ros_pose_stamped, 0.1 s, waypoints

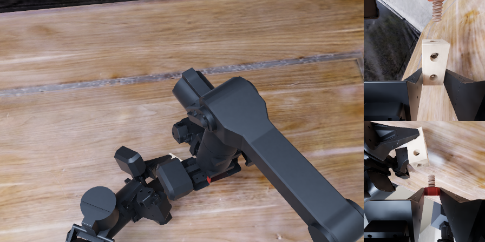R 286 -57 146, -21 16 -96, 33 -92 -23, 21. L 343 6 89, 63 -74 -22, -56 -24 -79, 25. Camera 157 -4 766, 38 -4 -92, -11 -99 -1
right_pose: {position: {x: 0.2863, y: -0.0571, z: 0.1457}, orientation: {x: -0.975, y: -0.178, z: 0.090, w: 0.100}}
right_gripper: {position: 0.0207}
left_pose: {position: {x: 0.3426, y: 0.0064, z: 0.0892}, orientation: {x: -0.483, y: 0.615, z: -0.623, w: 0.025}}
left_gripper: {position: 0.0252}

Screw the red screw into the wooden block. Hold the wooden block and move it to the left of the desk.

right_pose: {position: {x: 0.2827, y: -0.0536, z: 0.1455}, orientation: {x: -0.974, y: -0.179, z: 0.094, w: 0.099}}
right_gripper: {position: 0.0000}
left_pose: {position: {x: 0.3415, y: 0.0042, z: 0.0890}, orientation: {x: -0.477, y: 0.609, z: -0.632, w: 0.026}}
left_gripper: {position: 0.0000}
